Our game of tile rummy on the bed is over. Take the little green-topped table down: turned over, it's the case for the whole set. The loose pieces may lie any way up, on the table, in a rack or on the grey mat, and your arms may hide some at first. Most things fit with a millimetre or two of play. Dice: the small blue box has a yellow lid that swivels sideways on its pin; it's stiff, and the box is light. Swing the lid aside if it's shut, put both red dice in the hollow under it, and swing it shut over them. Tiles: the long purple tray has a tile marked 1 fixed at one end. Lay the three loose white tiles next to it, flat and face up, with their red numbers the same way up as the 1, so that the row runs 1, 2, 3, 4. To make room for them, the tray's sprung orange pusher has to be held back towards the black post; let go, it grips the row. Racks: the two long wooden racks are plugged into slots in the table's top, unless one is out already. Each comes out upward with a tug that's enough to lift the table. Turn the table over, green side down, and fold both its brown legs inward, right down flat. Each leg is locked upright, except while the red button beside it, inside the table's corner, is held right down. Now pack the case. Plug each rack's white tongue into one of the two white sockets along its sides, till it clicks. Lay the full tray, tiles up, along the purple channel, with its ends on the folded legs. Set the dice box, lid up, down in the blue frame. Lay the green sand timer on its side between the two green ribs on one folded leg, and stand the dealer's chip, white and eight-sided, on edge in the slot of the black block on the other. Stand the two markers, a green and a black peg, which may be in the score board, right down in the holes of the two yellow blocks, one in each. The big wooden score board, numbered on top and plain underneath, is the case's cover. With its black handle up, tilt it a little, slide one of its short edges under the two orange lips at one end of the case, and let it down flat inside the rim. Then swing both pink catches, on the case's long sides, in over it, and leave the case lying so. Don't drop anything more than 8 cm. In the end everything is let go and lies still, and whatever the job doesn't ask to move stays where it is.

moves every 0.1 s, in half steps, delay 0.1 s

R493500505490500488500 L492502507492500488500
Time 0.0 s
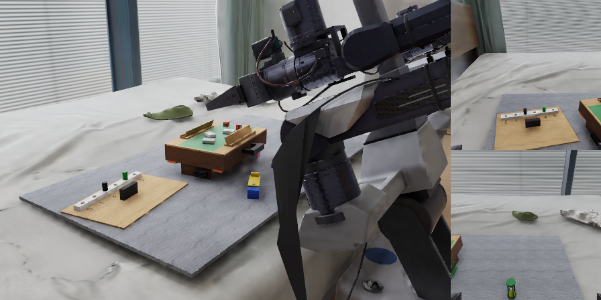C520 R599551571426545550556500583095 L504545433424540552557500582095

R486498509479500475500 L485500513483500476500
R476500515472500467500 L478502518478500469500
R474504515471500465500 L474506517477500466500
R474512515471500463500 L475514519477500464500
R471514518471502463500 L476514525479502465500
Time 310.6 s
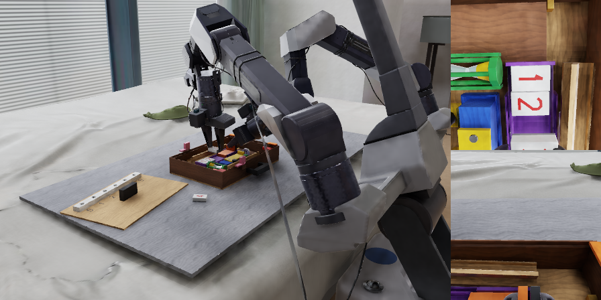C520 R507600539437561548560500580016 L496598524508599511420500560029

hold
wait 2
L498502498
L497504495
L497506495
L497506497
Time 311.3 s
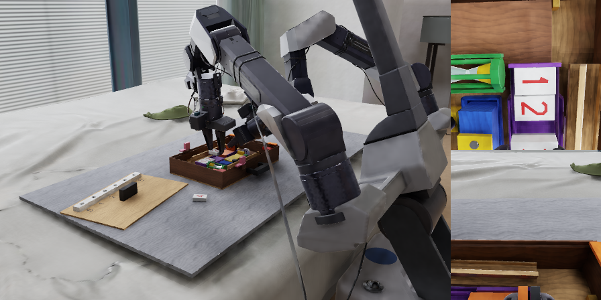C520 R507600539437561548560500580016 L497600523508599510420501560029

L498510502
L498514500
L498516500
L500520498
L500514498
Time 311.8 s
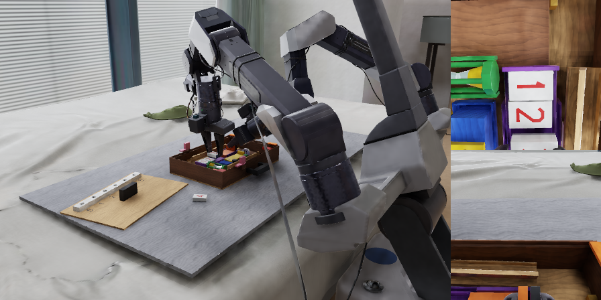C520 R507600539437561548560500580016 L496602523507599511420500560029

L503508497
L503506497
L497504497
L492502498
L491500496
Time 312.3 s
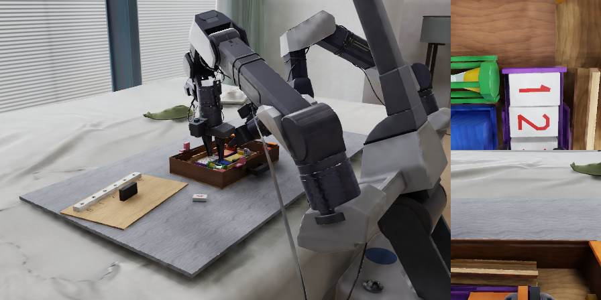C520 R507600539437561548560500580016 L496604523508599510420500560029

L493500492
L497500493
L497500493
hold
hold
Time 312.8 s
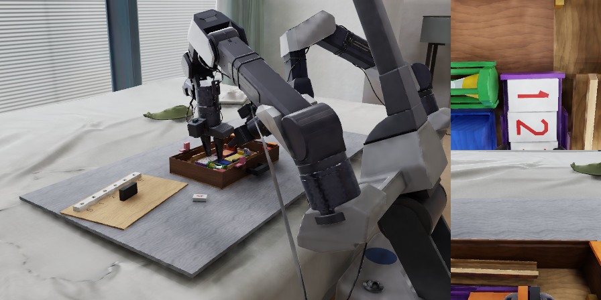C520 R507600539437561548560500580016 L495604522508599511420500560029

hold
hold
L498500498498502500514
L498500500500502500506
hold
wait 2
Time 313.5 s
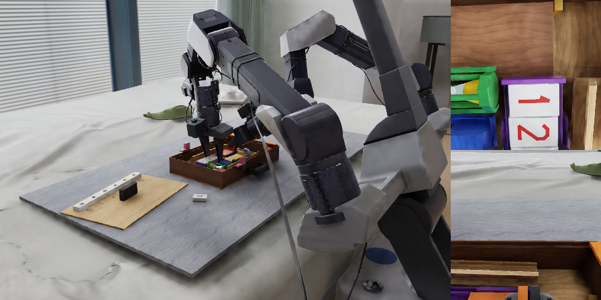C520 R507600539437561548560500580016 L495604522508599510421500561035

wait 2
L502490500
L500480500
L499458496
L497440495
L494432470506488499511
L492434441513474499511
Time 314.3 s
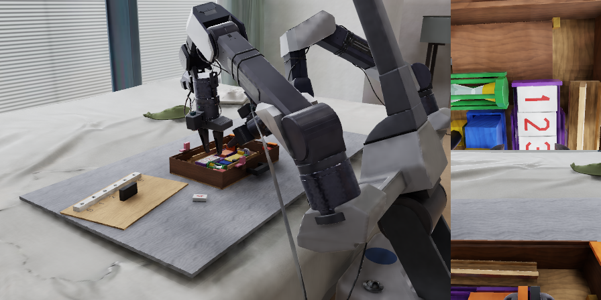C520 R507600539437561548560500580016 L495598520509599510420501560037

L491456420511474496507
L484472421513476499500
L486484423511476498500
L493492445507486497500
L491492449507486497500
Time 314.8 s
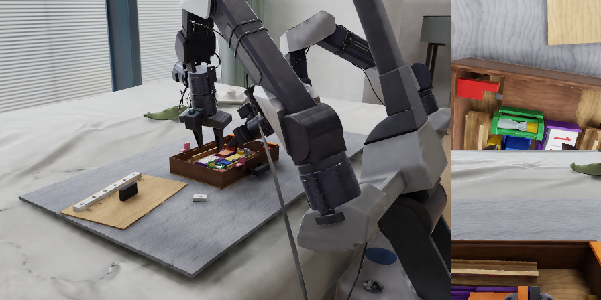C520 R507600539437561548560500580016 L493592502509598520410499544045

L490492441511480498500
L490494422509478498500
L493494447506486499500
L493492449506484499500
L492494443509480498500
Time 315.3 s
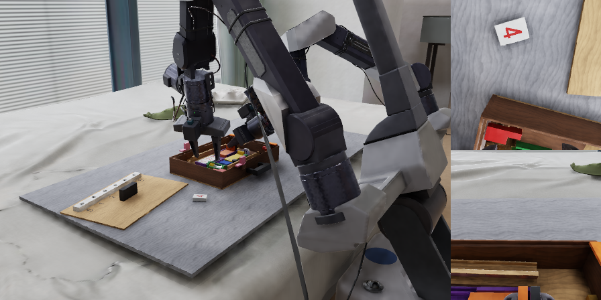C520 R507600539437561548560500580016 L492591489507596528405498531045

L493496431505480497500
L491496447506484499500
L492504461506486499500
L494514470505488497500
L497516475503490497500
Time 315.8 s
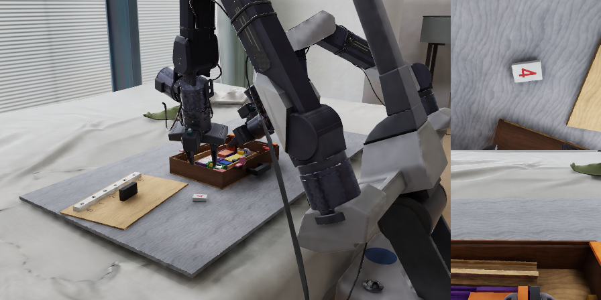C520 R507600539437561548560500580016 L490592477505594534402499518045

L498514479502492498500
L500514482502492498500
L499512484500494498500
L499512485500494498500
L499510487502494498500
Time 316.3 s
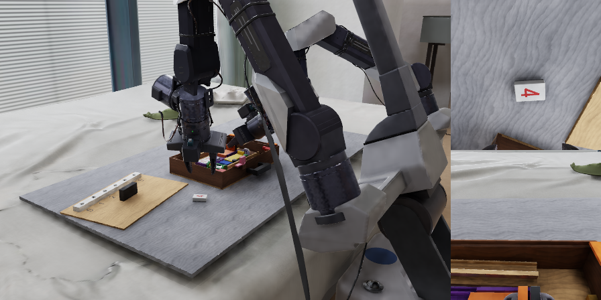C520 R507600539437561548560500580016 L490594473504593537401499513045

L501512486500494498500
L500508490
L501504494
hold
hold
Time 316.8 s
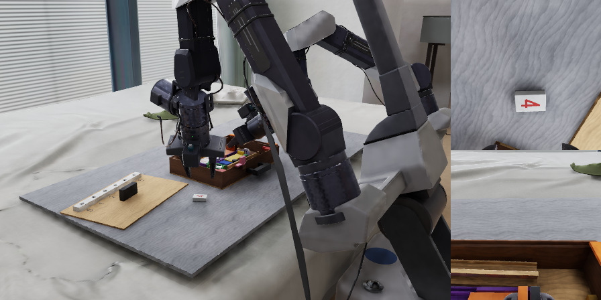C520 R507600539437561548560500580016 L490596471503593537401499510045

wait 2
L499530494
L499560487500498498500
L505552485
L508538492
L502530502
L499524504
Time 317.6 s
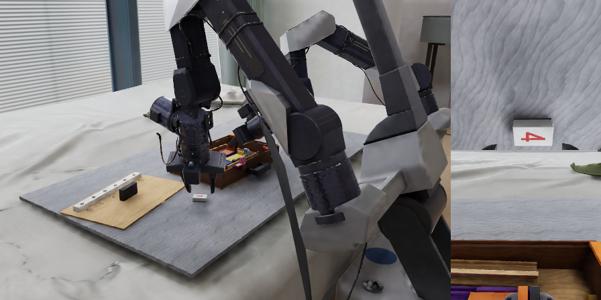C520 R507600539437561548560500580016 L489605470503592538400500508045

L504520501
L504510501500502500460
L502502502502502500460
L502500500500500500469
L502500500500500500472
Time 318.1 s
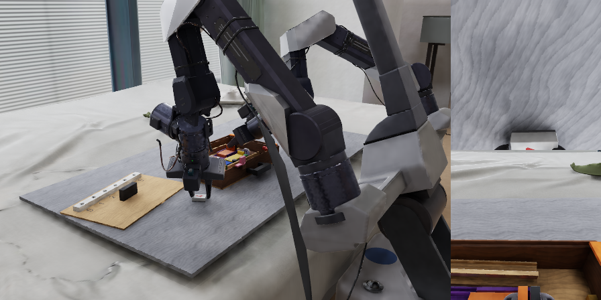C520 R507600539437561548560500580016 L489608470503592538400500509029

L502500500500500500472
L502500500500500500472
L502480502
L502460502
L500428508500508500490
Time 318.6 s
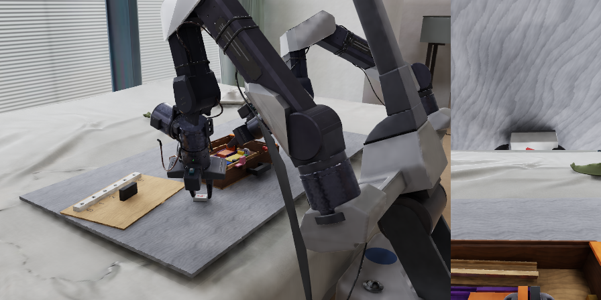C520 R507600539437561548560500580016 L490606469505593537400501509029

L496404518502514502490
L495422550505518505490
L503450572505520505490
L511478570504518501490
L514492567502518500490
